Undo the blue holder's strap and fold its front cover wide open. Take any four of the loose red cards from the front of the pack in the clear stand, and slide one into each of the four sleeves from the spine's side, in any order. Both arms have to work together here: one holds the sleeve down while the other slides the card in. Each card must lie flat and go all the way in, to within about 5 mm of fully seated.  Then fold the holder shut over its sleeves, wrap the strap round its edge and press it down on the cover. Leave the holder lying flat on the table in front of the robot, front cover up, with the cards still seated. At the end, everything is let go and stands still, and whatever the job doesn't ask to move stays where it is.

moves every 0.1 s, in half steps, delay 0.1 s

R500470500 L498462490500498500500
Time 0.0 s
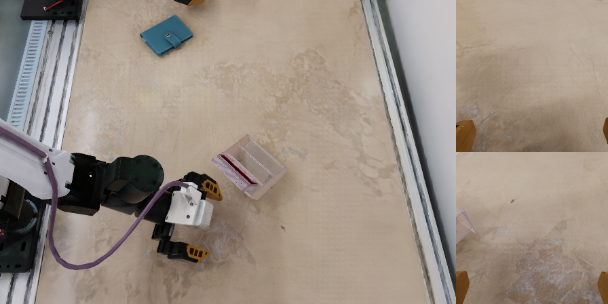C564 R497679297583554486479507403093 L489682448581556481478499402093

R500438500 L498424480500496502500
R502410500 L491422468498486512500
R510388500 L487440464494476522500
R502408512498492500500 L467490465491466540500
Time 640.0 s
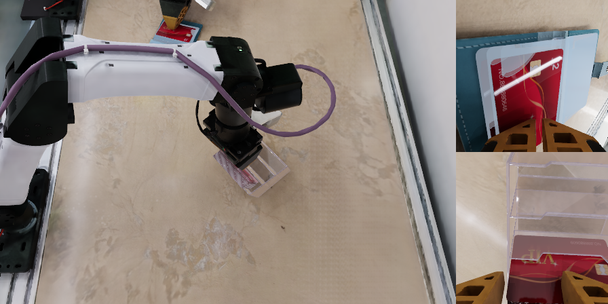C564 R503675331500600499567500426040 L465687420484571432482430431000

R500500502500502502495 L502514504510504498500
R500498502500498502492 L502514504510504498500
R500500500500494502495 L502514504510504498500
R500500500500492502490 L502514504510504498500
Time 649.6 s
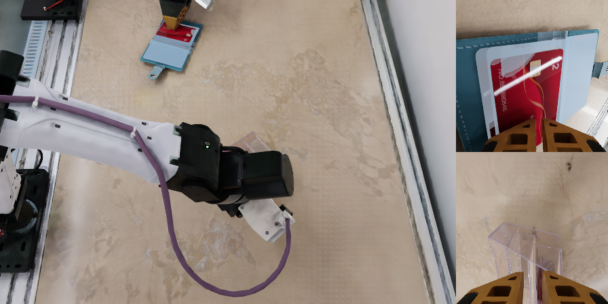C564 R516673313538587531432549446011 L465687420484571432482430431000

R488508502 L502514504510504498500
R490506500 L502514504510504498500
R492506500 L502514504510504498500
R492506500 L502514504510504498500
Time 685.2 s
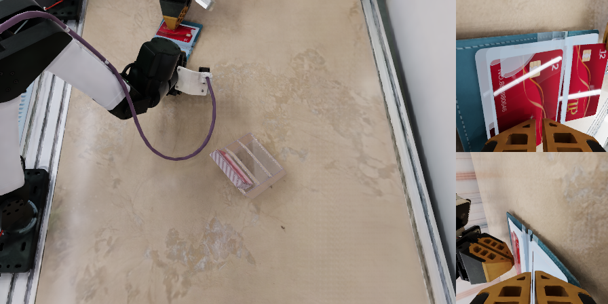C564 R475684398524549584482587455000 L466687420484571432482430431000

R502496502 L502514504510504498500
R502496502 L502514504510504498500
R502496502 L502514506510504498500
R502496502 L502514504510504498500
R502496502 L502514504510504498500
R502496502 L502514506510504498500
R502496502 L502514506510504498500
R502496502 L502514504510504498500
R502488498504498494500 L502514504510504498500
R502478492508496490500 L502514506510504498500
R504474494506498492500 L502514506510504498500
R502474496 L502514504510504498500
R500478498500500500500 L502514504510504498500
R502474500 L502514506510504498500
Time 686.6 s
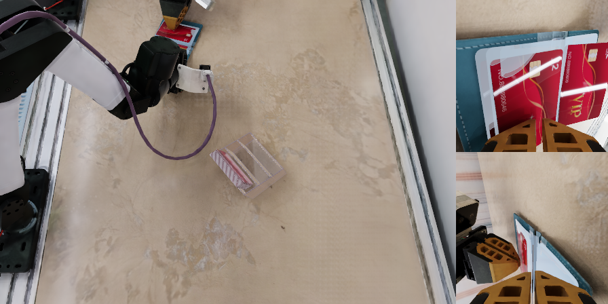C564 R476683398525546585484589456000 L466687420484571432482430431000

R502480502 L502514506510504498500
R506484504500502500500 L502514504510504498500
R504490504500502502500 L502514504510504498500
R502492502 L502514506510504498500
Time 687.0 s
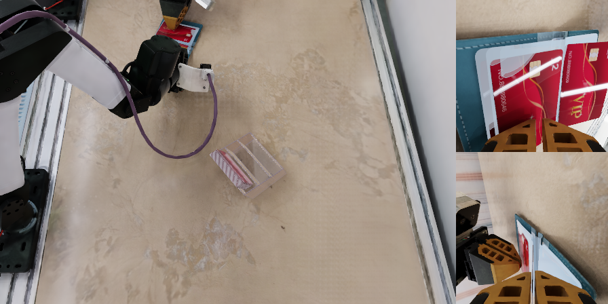C564 R476682399525546585484589457000 L466687420484571432482430431000

R500494502 L502514506510504498500
R498490502500500500500 L502514506510504498500
R498486502500498500500 L502514504510504498500
R498486502 L502514504510504498500
R498486502 L502514506510504498500
R498486500 L502514506510504498500
R500486500 L502514506510504498500
R498486500 L502514506510504498500
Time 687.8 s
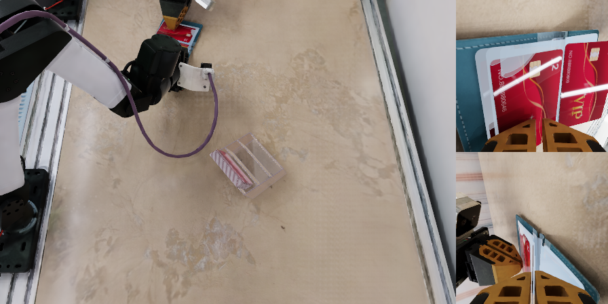C564 R476682399525546585484589457000 L466687420484571432482430431000

R498486500 L502514504510504498500
R498486500 L502514504510504498500
R498486500 L502514506510504498500
R498488500 L502514506510504498500
R498486500 L502514504510504498500
R500486502 L502514506510504498500
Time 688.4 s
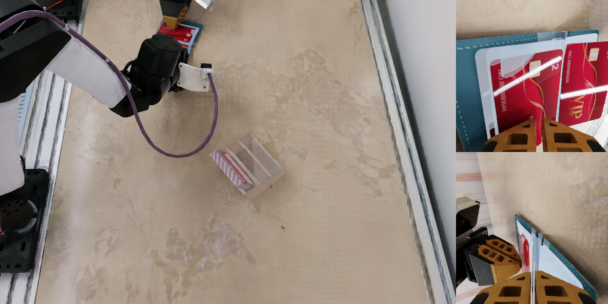C564 R476682399524547585483588456000 L466687420484571432482430431000

R500488502 L502514506510504498500
R500488502 L502514504510504498500
R500488502 L502514504510504498500
R500488502 L502514506510504498500
R500488500 L502514506510504498500
R500488500 L502514504510504498500
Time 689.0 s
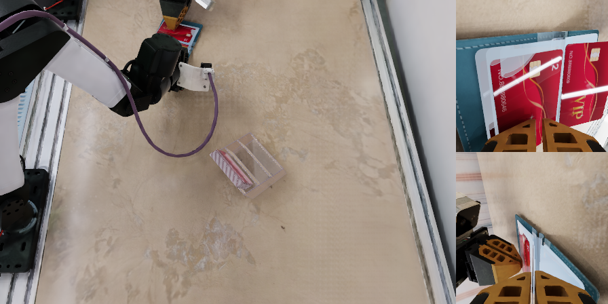C564 R476682399524547585483588456000 L466687420484571432482430431000

R500488502 L502514504510504498500
R500488502 L502514506510504498500
R500488502 L502514506510504498500
R500488502 L502514504510504498500
R500488502 L502514506510504498500
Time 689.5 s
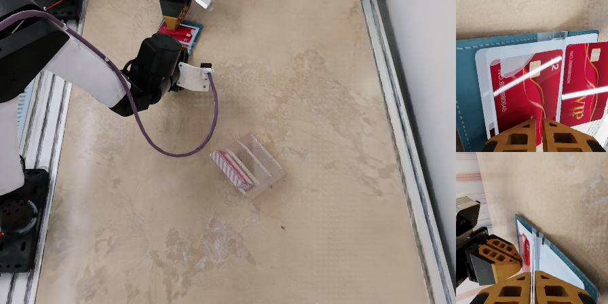C564 R476682399524547585483588456000 L466687420484571432482430431000

R500488502 L502514506510504498500
R502490502 L502514506510504498500
R502492502 L502514506510504498500
R502494502 L502514506510504498500
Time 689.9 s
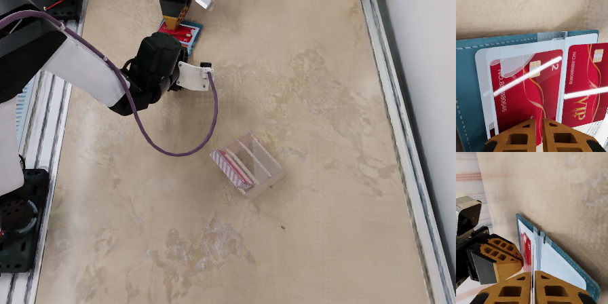C564 R476681399524547585483588456000 L466687420484571432482430431000

R502494502 L502514506510504498500
R498490496504498494500 L502514504510504498500
R496486490506496494500 L502514506510504498500
R492488486504496496500 L502514506510504498500
R490492484502496498500 L502514506510504498500
R492498490500498500500 L502514504510504498500
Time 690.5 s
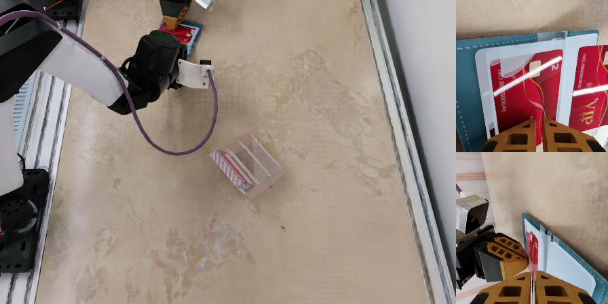C564 R476678399525545586485589457000 L466687420484571432482430431000

R496506494498500502500 L502514504510504498500
R500516498 L502514506510504498500
R504522500498502502500 L502514506510504498500
R506522502 L502514506510504498500
R506522502 L502514504510504498500
R504522502 L502514506510504498500
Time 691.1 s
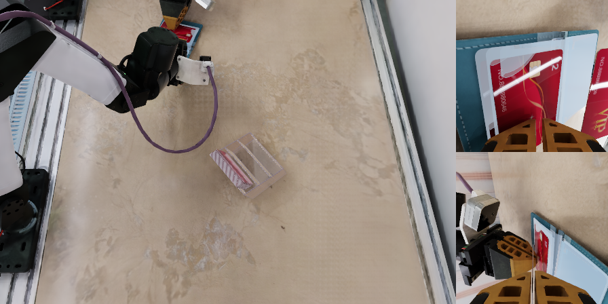C564 R476676399525544586486590458000 L466687420484571432482430431000

R498526498 L502514506510504498500
R494528494496500504500 L502514506510504498500
R496530494496500504500 L502514504510504498500
R496530494496500504500 L502514506510504498500
R496528494 L502514506510504498500
R496528494 L502514506510504498500
R498530494496500504500 L502514504510504498500
R498530494 L502514506510504498500
R498530494496500504500 L502514506510504498500
R498530494496502504500 L502514506510504498500
R498530494496502504500 L502514504510504498500
R498530494496500504500 L502514506510504498500
R498530494496500504500 L502514506510504498500
R498530494496500504500 L502514506510504498500
R498530494496502504500 L502514506510504498500
R498530494496502504500 L502514506510504498500
R498530494496500504500 L502514506510504498500
R498528494 L502514506510504498500
R498530494496500504500 L502514504510504498500
R498530494496502504500 L502514504510504498500
R498530494496502504500 L502514506510504498500
R498530494496502504500 L502514506510504498500
R496530494 L502514506510504498500
R496530494496500504500 L502514506510504498500
R496528494 L502514506510504498500
R496528494 L502514506510504498500
R496528494 L502514506510504498500
R496536494 L502514506510504498500
R496542492 L502514504510504498500
R496546492496500504500 L502514504510504498500
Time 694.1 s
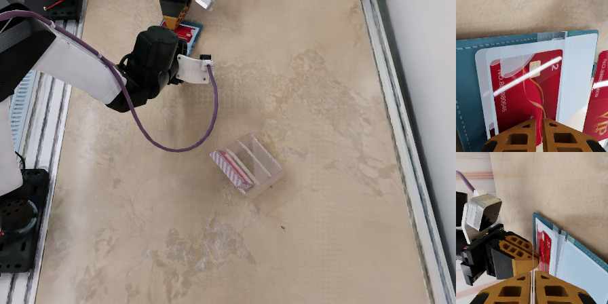C564 R476676400525543586486590459000 L466687420484571432482430431000

R494546492496500504500 L502514506510504498500
R494546490 L502514506510504498500
R494540490 L502514506510504498500
R494538490496502504500 L502514506510504498500
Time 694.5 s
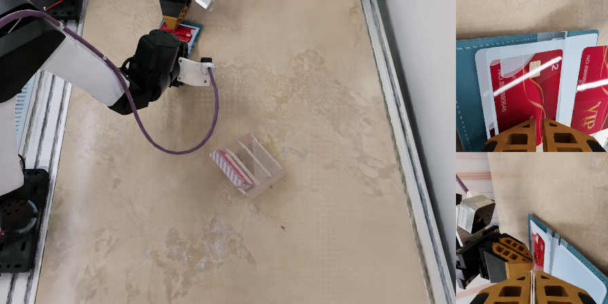C564 R477678400525543586486590459000 L466687420484571432482430431000

R494530490496502504500 L502514506510504498500
R494528490496500504500 L502514506510504498500
R492530490494500506500 L502514506510504498500
R492530490494500506500 L502514506510504498500
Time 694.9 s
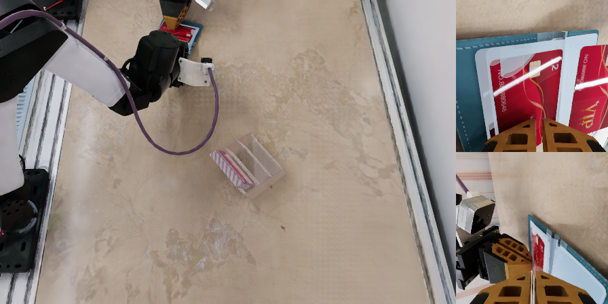C564 R477679400525543587487590459000 L466687420484571432482430431000

R494530490494500506500 L502514506510504498500
R494530490494500506500 L502514506510504498500
R494530490494500506500 L502514506510504498500
R494530490494502506500 L502514504510504498500
R494530490494502506500 L502514506510504498500
R494530490494500506500 L502514506510504498500
R492530490494500506500 L502514506510504498500
R492530490494500506500 L502514504510504498500
R494530490494502506500 L502514506510504498500
R494530490494500506500 L502514506510504498500
R494530490494500506500 L502514506510504498500
R492530490494500506500 L502514506510504498500
R494530490494500506500 L502514506510504498500
R494530490494502506500 L502514506510504498500
R494530490494502506500 L502514504510504498500
R494530490494500506500 L502514506510504498500
R492528490494500506500 L502514506510504498500
R492528490494500506500 L502514506510504498500
R494530490494502506500 L502514506510504498500
R494530490494500506500 L502514506510504498500
R494530490494500506500 L502514506510504498500
R492530490494500506500 L502514506510504498500
R494530490494502506500 L502514506510504498500
R494526490496502504500 L502514506510504498500
R494522490 L502514506510504498500
R490522488496500504500 L502514506510504498500
R490524488496500504500 L502514506510504498500
R490524488496500504500 L502514506510504498500
R492520490 L502514506510504498500
R494518492 L502514506510504498500
R494518492 L502514506510504498500
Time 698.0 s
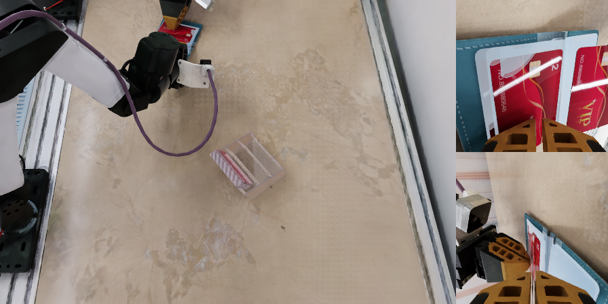C564 R476680400525544586486590459000 L466687420484571432482430431000

R494518492 L502514506510504498500
R494518492 L502514506510504498500
R494518492 L502514506510504498500
R496516492 L502514506510504498500
R498512496 L502514506510504498500
R500508498 L502514506510504498500
R500506498 L502514504510504498500
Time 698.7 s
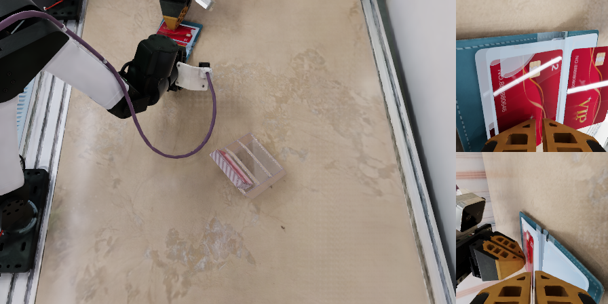C564 R475681399525545586485589458000 L466687420484571432482430431000

R500506498 L502514506510504498500
R500506498 L502514506510504498500
R500506498 L502514506510504498500
R500506498 L502514506510504498500
R500506498 L502514506510504498500
R502504498 L502514506510504498500
L502514506510504498500
L502514506510504498500
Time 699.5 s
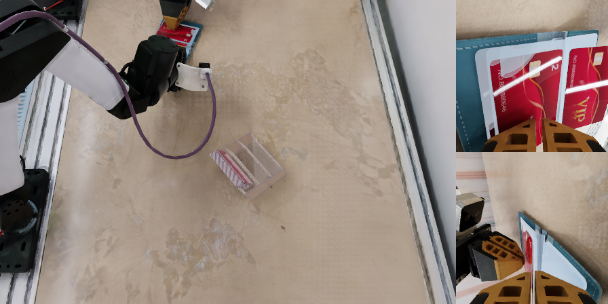C564 R475681399525545586485589458000 L466687420484571432482430431000

L502514506510504498500
L502514506510504498500
L502514506510504498500
L502514506510504498500
R498508500498500502500 L502514506510504498500
R496514500 L502514506510504498500
R494518500496500504500 L502514506510504498500
R494522500494500506500 L502514506510504498500
R492522498494498506500 L502514506510504498500
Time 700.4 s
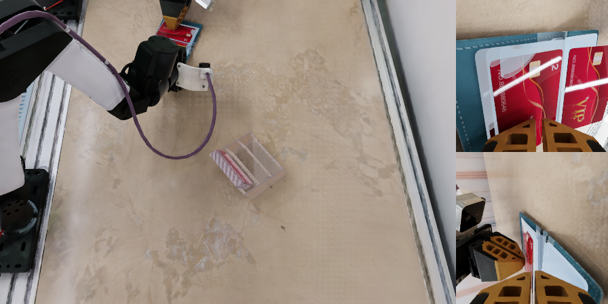C564 R475681399525544586486590458000 L466687420484571432482430431000

R492522498494498506500 L502514506510504498500
R492522498494498506500 L502514506510504498500
R492522498494500506500 L502514506510504498500
R492522498494500506500 L502514506510504498500
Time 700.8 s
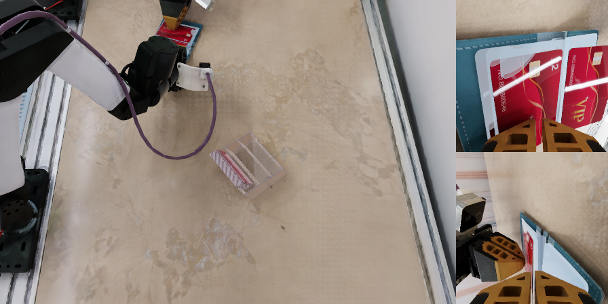C564 R476681399525543587486590459000 L466687420484571432482430431000

R492522496494500508500 L502514506510504498500
R492522496494500508500 L502514506510504498500
R492522496494500508500 L502514506510504498500
R492522496492500508500 L502514506510504498500
R492522496492498508500 L502514506510504498500
R492520496492498508500 L502514506510504498500
R492522496492500508500 L502514506510504498500
R492522496492500508500 L502514506510504498500
R492522496492500508500 L502514506510504498500
R490522496492500508500 L502514506510504498500
R492520496494498508500 L502514506510504498500
R492520496494500508500 L502514506510504498500
R492520496492500508500 L502514506510504498500
R492522496492500508500 L502514506510504498500
R492520496492500508500 L502514506510504498500
R490520498494498508500 L502514506510504498500
R492520496494498508500 L502514506510504498500
R492520496492500508500 L502514506510504498500
R492522496492500508500 L502514506510504498500
R492522496492500508500 L502514506510504498500
R490528498492498508500 L502514506510504498500
R490534500490498510500 L502514506510504498500
R490534500490498510500 L502514506510504498500
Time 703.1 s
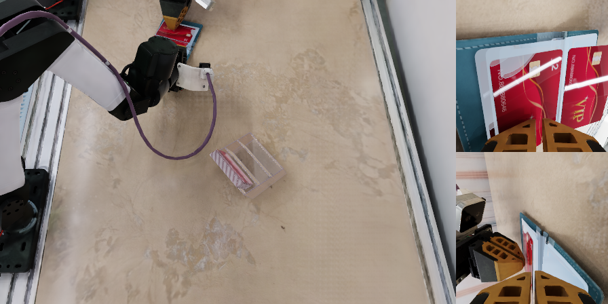C564 R476682399525543587487590459000 L466687420484571432482430431000

R490534502490498510500 L502514506510504498500
R490532504490498510500 L502514506510504498500
R492532506490498510500 L502514506510504498500
R492532508490498510500 L502514506510504498500
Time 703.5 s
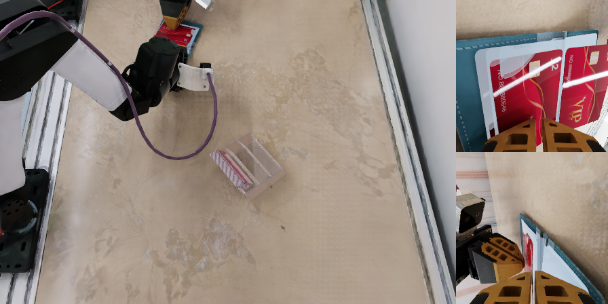C564 R476682400525543587487591460000 L466687420484571432482430431000

R492530510490498510500 L502514506510504498500
R492530510490498510500 L502514506510504498500
R492530508490498510500 L502514506510504498500
R492530508490498510500 L500514506510504498500
